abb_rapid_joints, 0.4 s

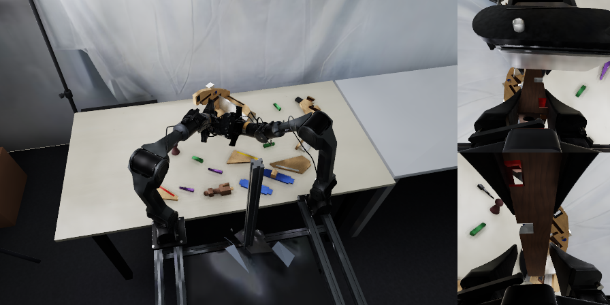R joints 39 102 -49 -5 -25 -43, 370 12 170, 71 59 -39, 64 -30 71, 59. L joints -38 84 -62 15 28 67, 338 62 226, 64 -31 -71, -63 32 -71, 36. Camera -560 166 1146, 62 -12 -78, -18 -98 0
T_ROB_R: MoveAbsJ [39.0,102.4,-49.4,-4.9,-24.8,-43.3], vmax, fine, tool0;
T_ROB_R: g_MoveTo 59.4;
T_ROB_L: MoveAbsJ [-38.3,84.4,-61.9,14.9,28.5,67.4], vmax, fine, tool0;
T_ROB_L: g_MoveTo 36.0;

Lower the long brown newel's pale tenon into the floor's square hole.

T_ROB_R: MoveAbsJ [38.9,103.8,-50.8,-4.6,-25.1,-42.9], vmax, fine, tool0;
T_ROB_R: g_MoveTo 59.7;
T_ROB_L: g_MoveTo 23.0;
